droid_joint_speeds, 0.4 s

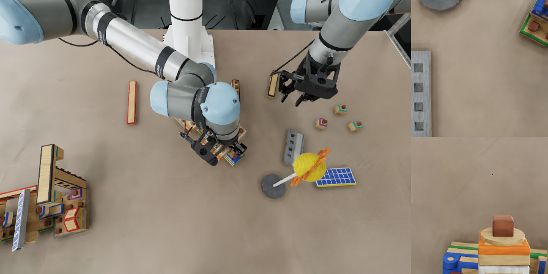R joints 36 -17 45 -69 125 114, 547 129 105, -14 22 -97, -73 -68 -5, 32. L joints -49 -111 -118 -76 -122 -27, 457 321 222, 1 0 -100, -40 -92 0, 42. Camera 800 5 697, -43 7 -90, 6 100 5

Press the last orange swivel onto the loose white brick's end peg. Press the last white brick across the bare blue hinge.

[0.00, 0.01, -0.01, 0.00, 0.00, -0.01, 1.00, 0.00, 0.00, 0.00, 0.00, 0.00, 0.00, 0.52]
